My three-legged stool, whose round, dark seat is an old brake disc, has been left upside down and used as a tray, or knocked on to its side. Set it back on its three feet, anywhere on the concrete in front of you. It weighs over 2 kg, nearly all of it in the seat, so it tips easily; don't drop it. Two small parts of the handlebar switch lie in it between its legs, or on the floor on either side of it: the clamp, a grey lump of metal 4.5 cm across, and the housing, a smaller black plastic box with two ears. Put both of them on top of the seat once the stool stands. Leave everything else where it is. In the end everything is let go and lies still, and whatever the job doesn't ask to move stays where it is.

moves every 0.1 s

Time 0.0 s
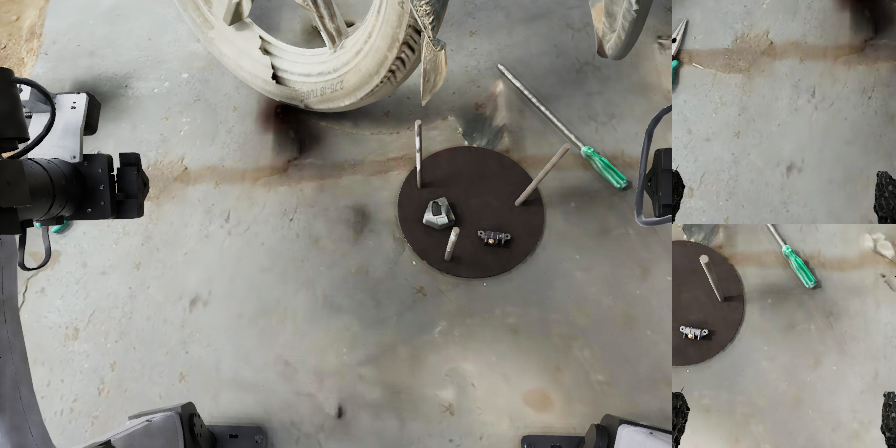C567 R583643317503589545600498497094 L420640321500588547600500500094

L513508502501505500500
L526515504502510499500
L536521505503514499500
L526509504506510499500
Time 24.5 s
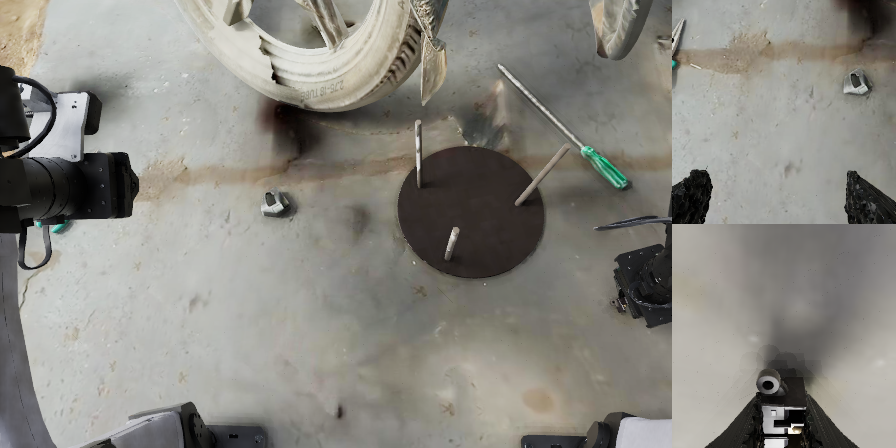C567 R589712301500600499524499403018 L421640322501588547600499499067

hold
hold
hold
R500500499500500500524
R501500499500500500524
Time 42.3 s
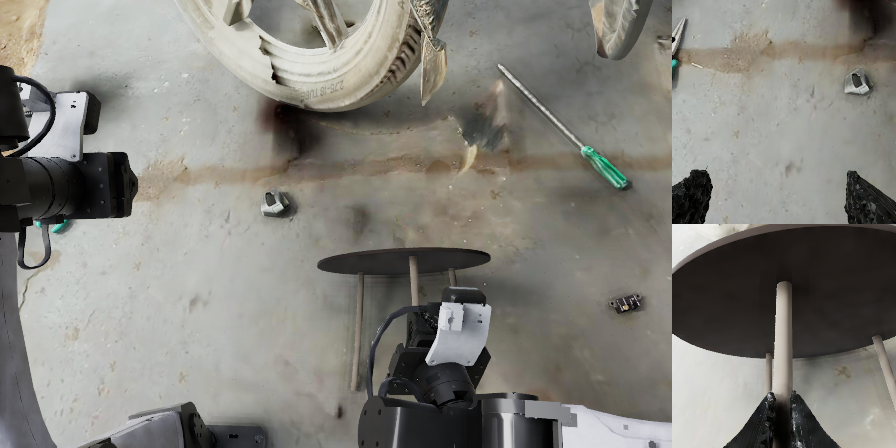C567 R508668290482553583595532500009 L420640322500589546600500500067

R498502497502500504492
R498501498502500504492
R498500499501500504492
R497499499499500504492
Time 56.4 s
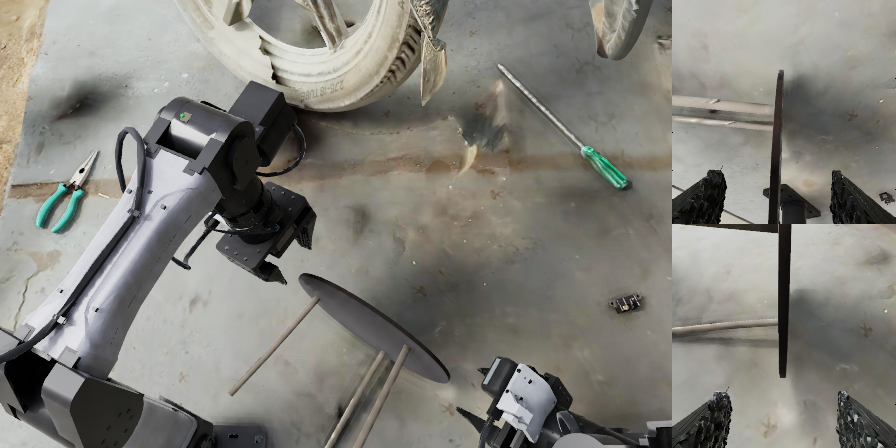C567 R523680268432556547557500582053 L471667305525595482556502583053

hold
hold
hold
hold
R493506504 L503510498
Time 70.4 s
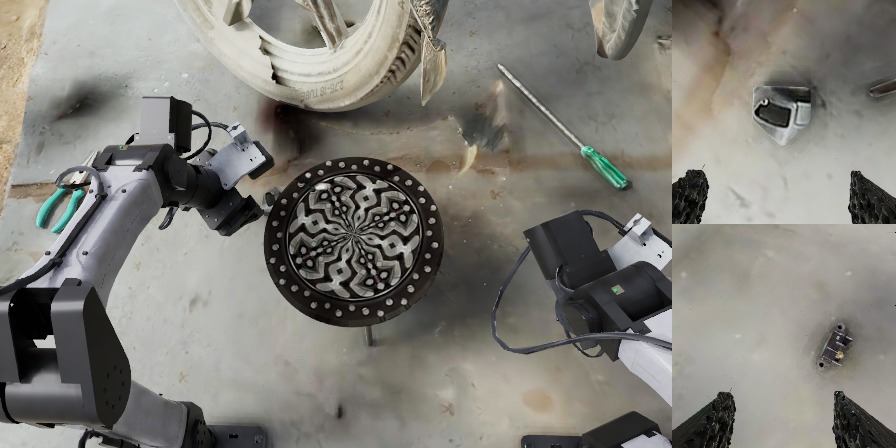C567 R575689305545581537564499423050 L448694342535590526559500419070

R519513482491526507500 L500502498497499501500
R514511481491518503500
R512510480491517503500
R512509479490516502500
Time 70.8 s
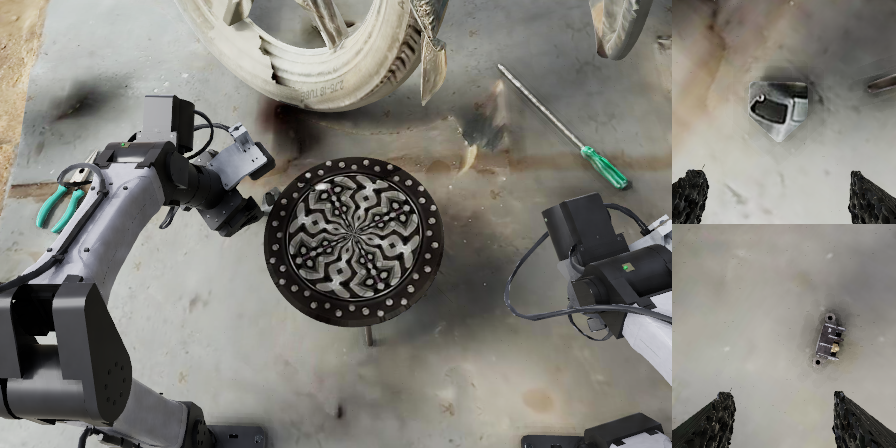C567 R577691305543585530550505414050 L448694341534591524559500419070

R514509480490518503500
R514510479489518503500
R514510478489518503500
R512510478489517502500
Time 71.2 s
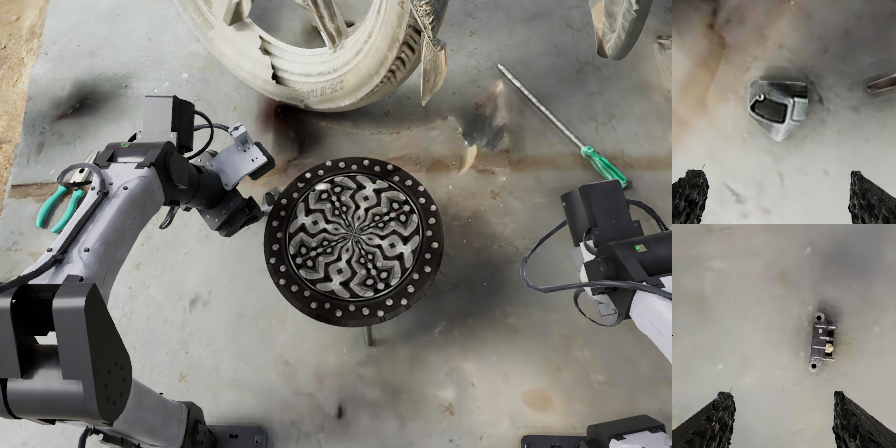C567 R580693305541588523534508406050 L448694341534591524560499420071

R509508478489512501500
R506507478489507499500
R505506478489504498500
R506505478488503497500
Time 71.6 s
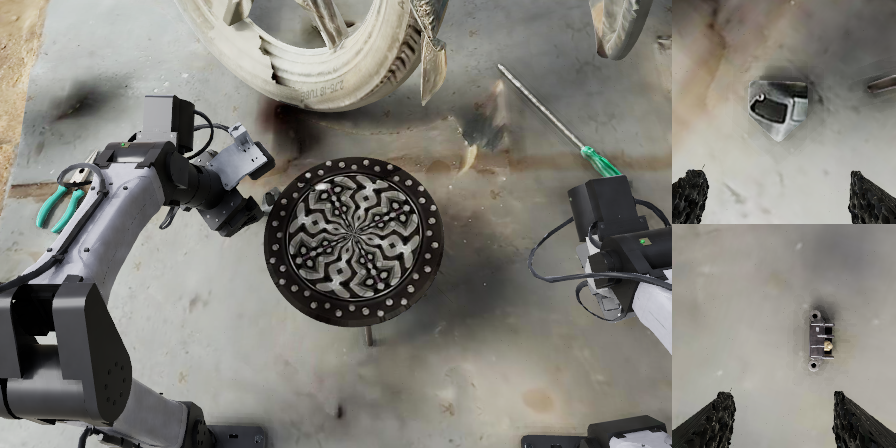C567 R581693305540590520526510404050 L448694341534591524560499420071

R506505478488502497500
R506505478488502497500
R506504479489502497500
R505503483491502497500
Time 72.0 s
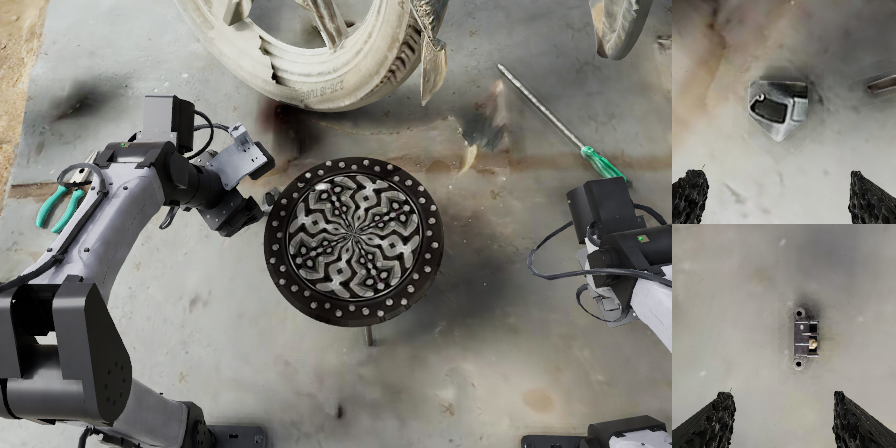C567 R581695302540590514525504403050 L448694341534591524560499420071

R505501487493501497500
R504500491496500497500
R503499495498500498500
R503498498
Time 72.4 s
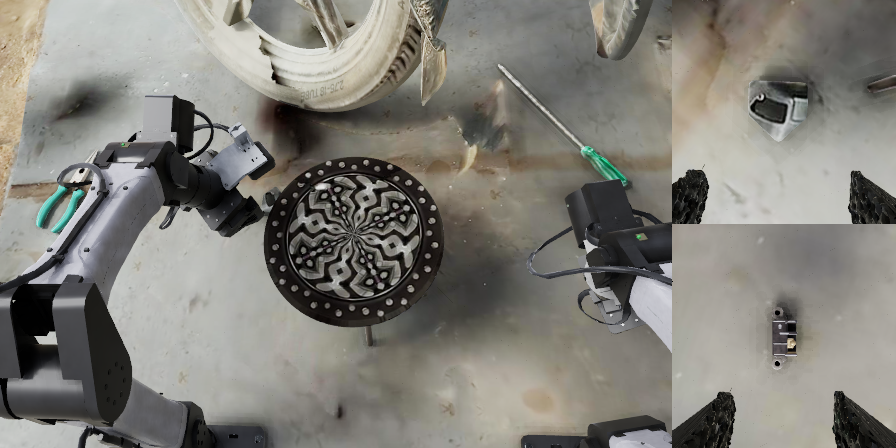C567 R582695299542590509524499403050 L448694341534591524560499420071

R502499499
hold
hold
hold
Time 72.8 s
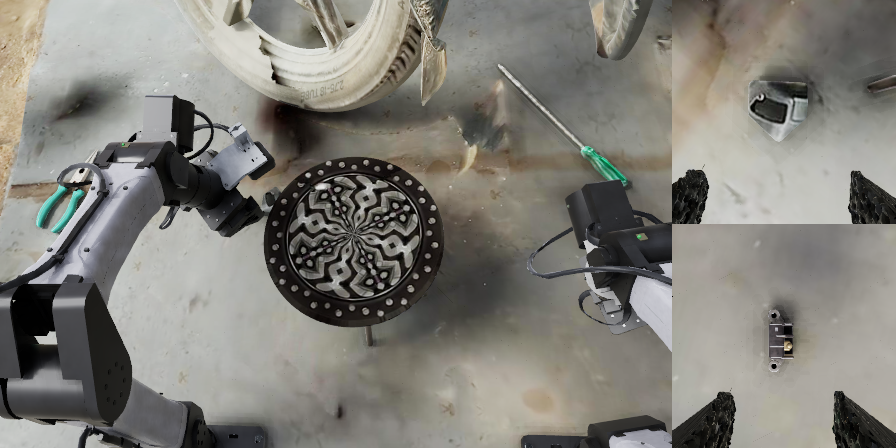C567 R583695299543590509524498403050 L448694341534591524560499420071

hold
R505511502 L505512503
R510522504 L509523507500502499500
R508522504 L508521506
R507526507 L508524508
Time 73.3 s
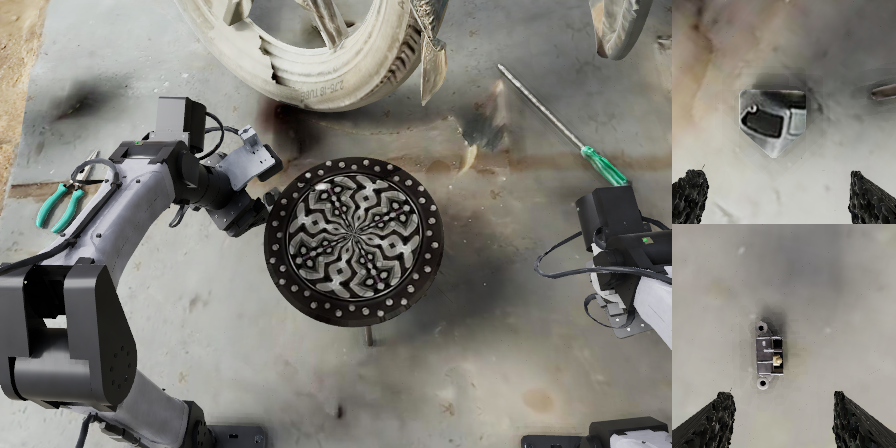C567 R586698298543590507521498402050 L450699342534591522558497419071

R506526510502496500500 L508522508502501499500
R508528509501497500500 L509525506
R505521509501496500500 L506522502
R503518511502496501500 L504520501
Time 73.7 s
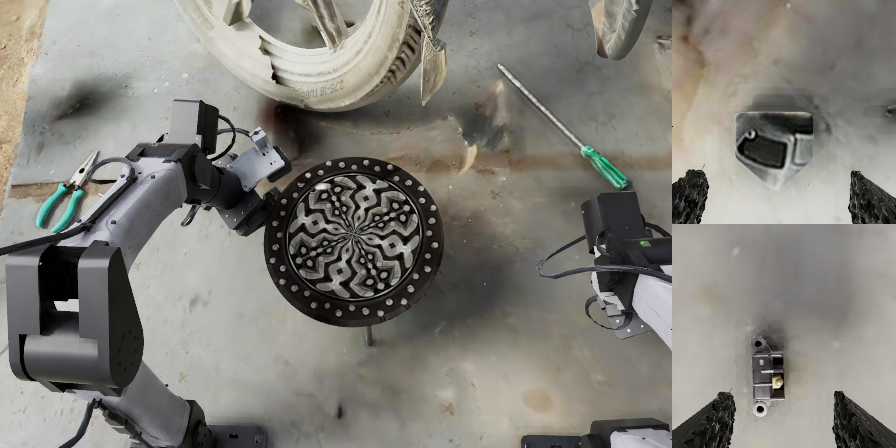C567 R588704299543590506521497402050 L452704345535591522557497418071

R502517510502496501500 L503517503502500500500
R503518506501497501500 L504518502
R502518505501497501500 L503518500
R502517506501497501500 L502517500500500500500
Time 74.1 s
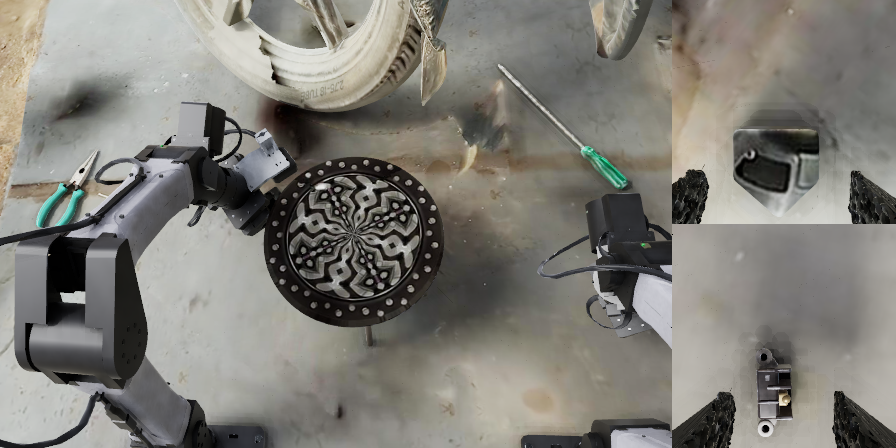C567 R590707300544590508521498402050 L454707346536591523557498418071

R501517506501497501500 L502517500
R501517505501497501500 L502517500
R500515504501497501500 L502514499
R500512504501497501500 L500511498
